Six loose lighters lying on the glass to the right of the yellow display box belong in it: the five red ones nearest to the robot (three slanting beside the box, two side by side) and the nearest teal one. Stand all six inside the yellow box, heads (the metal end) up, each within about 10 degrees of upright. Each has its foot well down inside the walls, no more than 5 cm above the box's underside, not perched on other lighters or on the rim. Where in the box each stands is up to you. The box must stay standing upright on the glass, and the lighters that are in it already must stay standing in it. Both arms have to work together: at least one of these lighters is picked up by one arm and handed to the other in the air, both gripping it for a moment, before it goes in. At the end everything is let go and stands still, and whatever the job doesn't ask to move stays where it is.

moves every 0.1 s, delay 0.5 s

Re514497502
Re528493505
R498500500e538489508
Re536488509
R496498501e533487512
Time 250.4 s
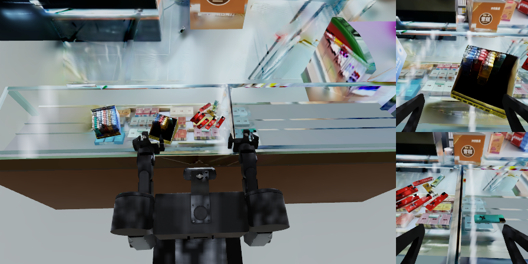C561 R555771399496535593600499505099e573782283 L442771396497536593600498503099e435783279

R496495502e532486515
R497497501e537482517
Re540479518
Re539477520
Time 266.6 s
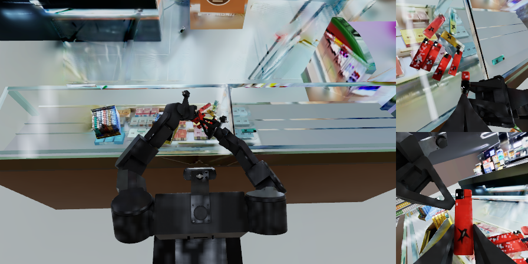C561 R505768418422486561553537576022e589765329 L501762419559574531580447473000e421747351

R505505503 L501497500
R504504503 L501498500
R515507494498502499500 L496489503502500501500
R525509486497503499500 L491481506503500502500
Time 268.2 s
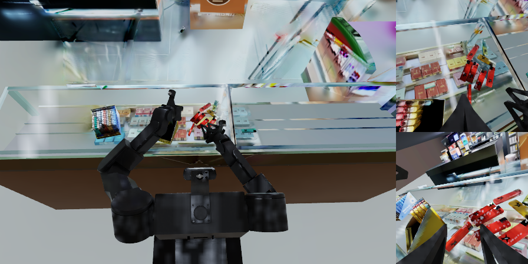C561 R510773414445515582579541545041e586772317 L478753423536566565593481467000e404743344

R489498499491511496500e476499519 L499542496e504518486
R491495502492512495500e477495525 L497547499497499501500e507519487
R491496503492511495500 L499534499496499500500
R491504502490512495500 L502514499497499499500
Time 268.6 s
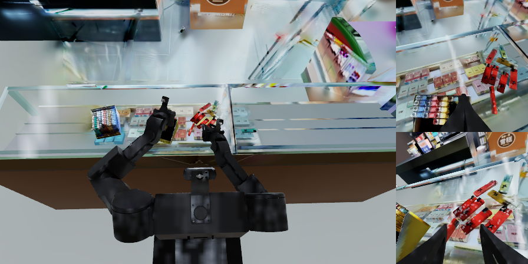C561 R512776415468532589591538519041e577775318 L467754421527556578595498468000e397744337

R493506503490512494500 L503503499
R493505504490512494500 L504503499
R495505504490513493460 L504503499
R494506504489512493460 L503502499
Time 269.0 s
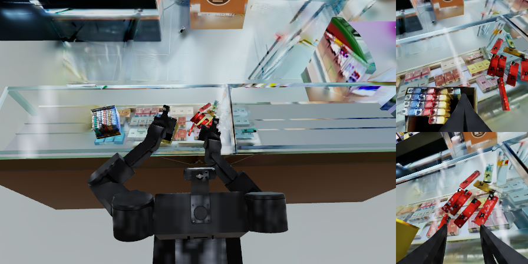C561 R512777414489547588595531495041e568775324 L466768419526556578594502467000e397748332

R494507504489512493474 L502501500
R497506505490513492494
R499510508491510493500e470495506
R502513511493508495500e471501496
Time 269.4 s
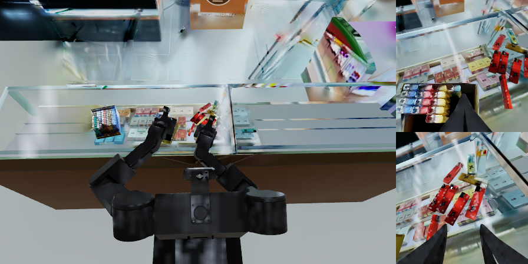C561 R512779414511560579594521471034e558771334 L466770419526557578595501467000e397749331

R503512504495507500500
R505513503496503499500
R507509505
R507508506e496504495
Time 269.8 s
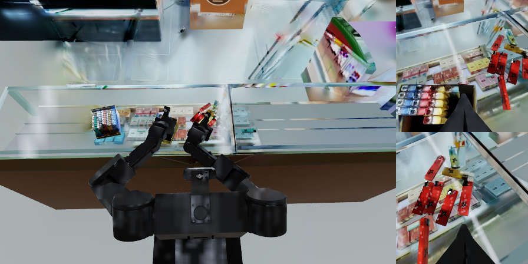C561 R512781416531568566588506453000e549765343 L467769419526557578595501467000e398749332

R506507505e495504494
R502508502498501502500
R499510501
R502509502
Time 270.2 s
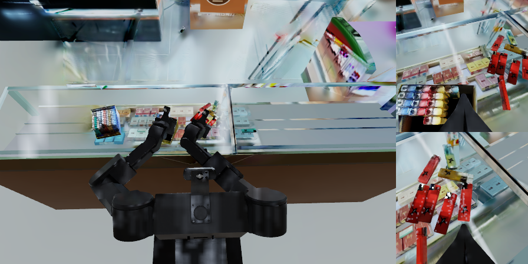C561 R512784418537570561585501447000e543765343 L467769420526557578595501467000e398749332

R501507501
R499505500
R498503499
R498503498
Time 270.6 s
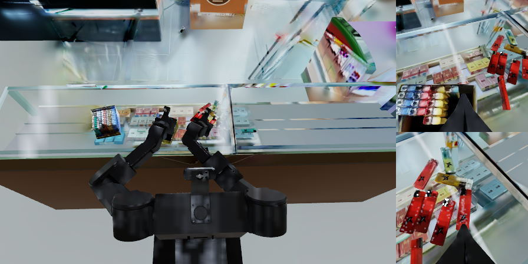C561 R515785422538570561585500447000e542765342 L467769419526557578595501467000e398749332

R498501499
R497502499
R497501499
R498502498
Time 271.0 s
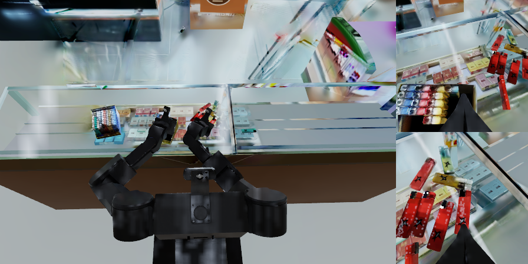C561 R516786423538570561585500447000e543765342 L467770419526557578595501467000e398750332

hold
hold
hold
hold
hold
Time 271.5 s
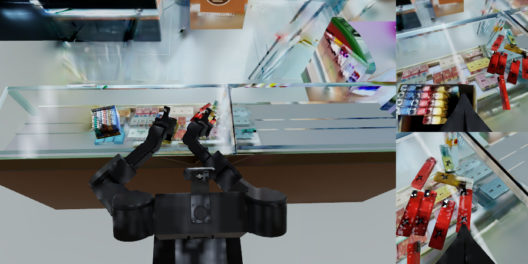C561 R515786422537570561585500447000e542765342 L467770419526557578595501467000e398750332

hold
R496500500500497500500 L500495500500500500534
R492500499500492500500 L500489500500500500534
R485500497500486500500 L497477499500500500525
R480496497502482500500 L494468499501499500506
R482495497503481500500e523500501 L485462499503496499500
R482495497502480500500e525498504 L474468496501493498500
R485492500504481497500 L465477493499491499500
R483493499503483500500 L464479492499490499500
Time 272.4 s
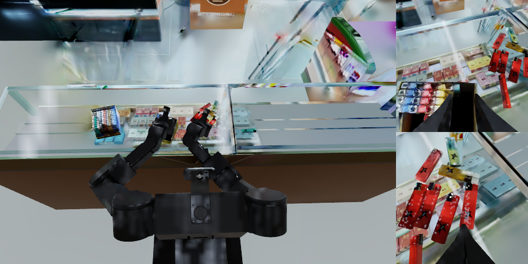C561 R512788422532572561589500454000e543766341 L466770419525560576595500468030e397749332

R486501498501487500500 L466480491499491499500
R495508498501493499500 L467482490498492499500
R500515499501497499500 L479488493499495500500e490497490
R501519499e504500501 L491492497e496501494
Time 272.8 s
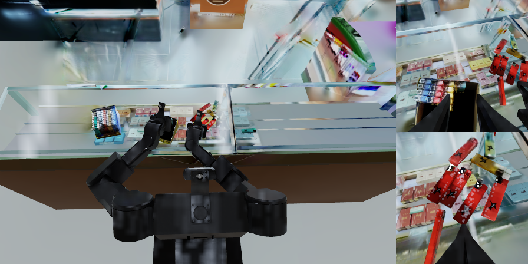C561 R503788420513572568598500480000e549767340 L461761417521561576597496476033e395747331

R500514500e502496506 L498497497
R500504504500499496500 L501497497
R498498506 L501495498
R495494508 L501495498
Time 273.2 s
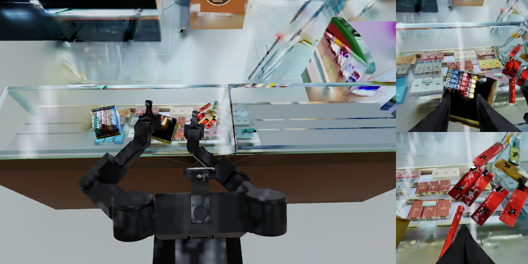C561 R497789420502570571600502496000e551767340 L448755414513564576599493490033e390744328

R493491508 L500497499
R489490506 L499498500
R487489505
R489489505e496488514
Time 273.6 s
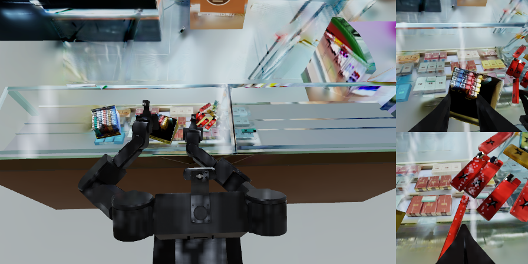C561 R496794418501572569600502496000e551768339 L446755414511564576599493491033e389744327

R488484499501500499540e497488515
R488479496502499498540
R487480493503499500535
R486482495503498500515
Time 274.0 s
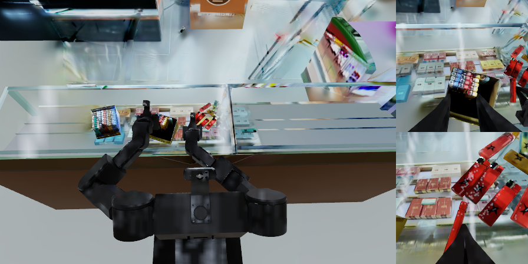C561 R494793420502572570600501496000e550766341 L447754414512564576599493490033e389744327

R485487496502498501505e496492508
R486490497503498501500e496493508
R489494499503498500500
R493498501
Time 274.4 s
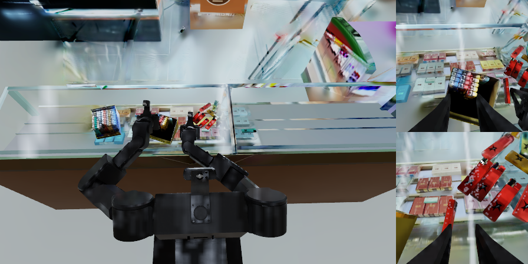C561 R492790418505573568600499494035e548764345 L447754414512564576599493490033e389744327

R494502501
R496504501
R497506502
R498505501e501496505
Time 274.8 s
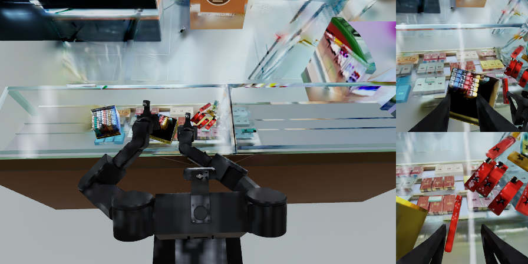C561 R489788416504572569600500494044e547762346 L447754414512564576599493490033e389744327

R498504499e501496505
R499498502501498498500
R501498503
R501497503
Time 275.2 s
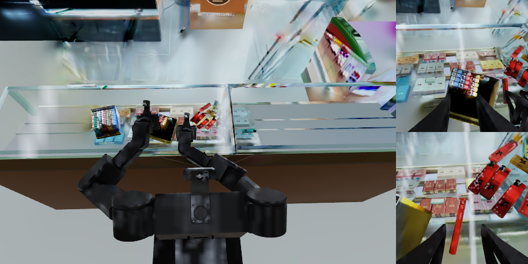C561 R488788417503570571600500495044e546762346 L447754414512564576599493490033e389744327

R501497503
R501497502
R502499502
R502500501
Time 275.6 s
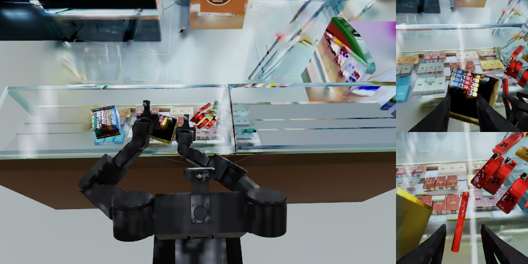C561 R486791416502572570600502495044e546762346 L447754414512564576599493490033e389744327

R502500501
R502500501
R502500501
hold
hold
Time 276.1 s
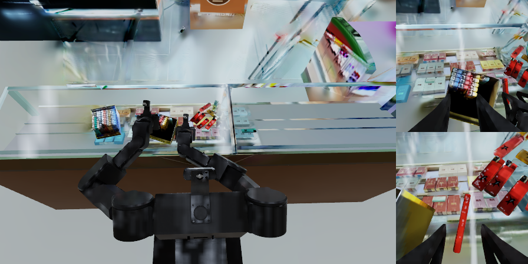C561 R486790416502571570600501496044e546762347 L447754414512564576599493490033e389744327

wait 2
R500501501497502500488
R500501501495504501488
R497500504491507502493
R495501504487509503500
R490499506488509503500
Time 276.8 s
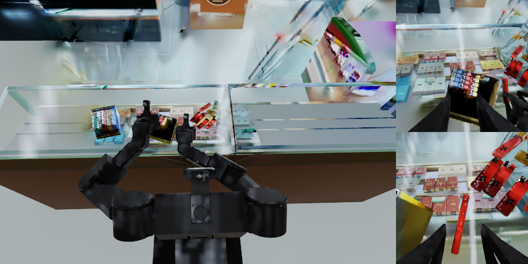C561 R487790417503571570600501496044e546761347 L447754414512564576599493490033e389744327

R491500505488509504500e480480515
R494506501489507503500e485485511
R497506503493505500500
R494508498496503501490
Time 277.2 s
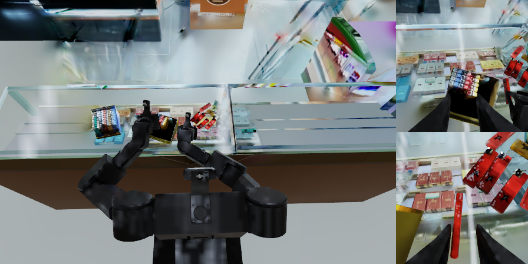C561 R489792417508578562599499488032e545759350 L447754414512564576599493490033e389744327

R491505497498501502490
R492502497499500502487
R493501496499501502493
R492501496
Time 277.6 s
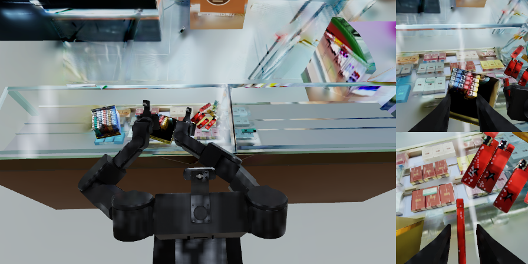C561 R489793419512587548597499477032e539753355 L447754414512564576599493490033e389744327

R491500496
R491500496
R493500497
R497500499500500501486
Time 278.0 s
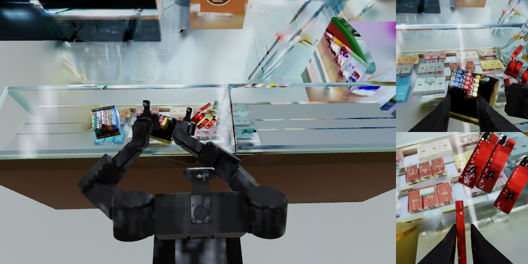C561 R489795420513588546597499475016e538752355 L447754414512564576599493490033e389744327

R500501500500500500486
R500501499499500500492
R500501499499500500492
R500501500500500500492
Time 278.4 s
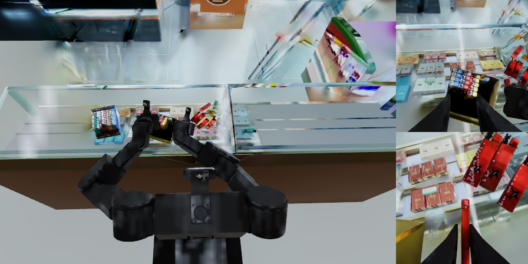C561 R487794419512588546597500476014e537752355 L447754414512564576599493490033e389744327

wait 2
R508494497500500502492
R516487495501499504492
R528488497505498510492
R538494499507499514492e554522483
R538499494504500518492e552527473
R535492496507499517492
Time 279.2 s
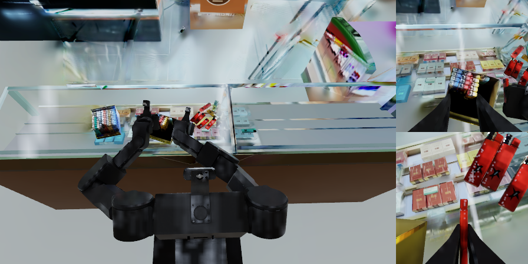C561 R486794419511589545597501475009e538753354 L447754414512564576599493490033e389744327

R531489495507499520492
R534491494506500519492
R540492496506501517492
R540491497507501517492
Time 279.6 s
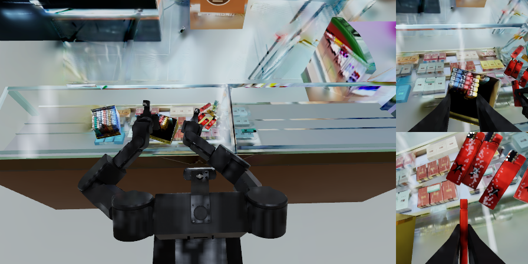C561 R495792417496588547596517477009e551758350 L447754414512564576599493490033e389744327

R539492497507501516492
R539494496506501515492
R534498497505501510492
R531502498504502506492
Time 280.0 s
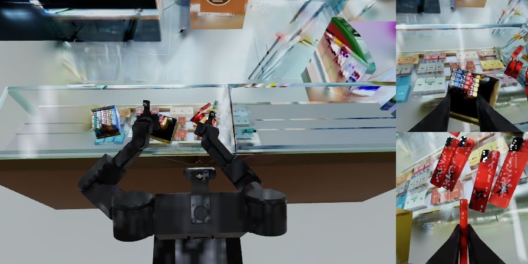C561 R506791415471581551588544481009e566768336 L447754414512564576599493490033e389744327

R521506498502501503492
R519511498
R513509499
R511510499
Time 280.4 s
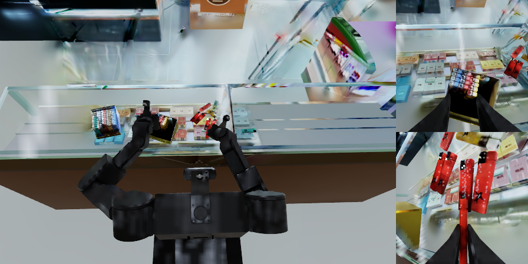C561 R518790414452568555574565485009e575774323 L447754414512564576599493490033e389744327

R510509498499501498521
R509509497498501498521
R509508498498501498516
R508503500
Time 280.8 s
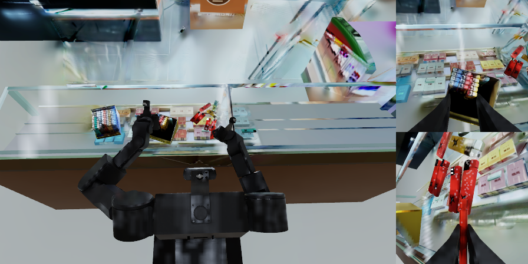C561 R523791413448563558570570488009e579775317 L447754414512564576599493490033e389744327

R508500500
R508500500
R505500500
R506498499
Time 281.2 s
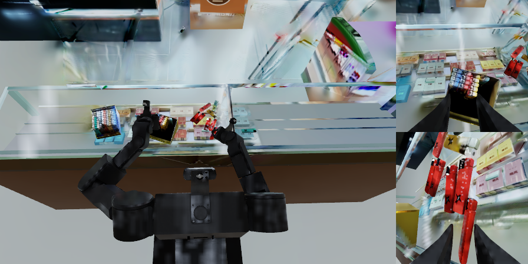C561 R523793413448563557571570487027e579775317 L447754414512564576599493490033e389744327

R509498498
R513499498
R515499497
R513494493
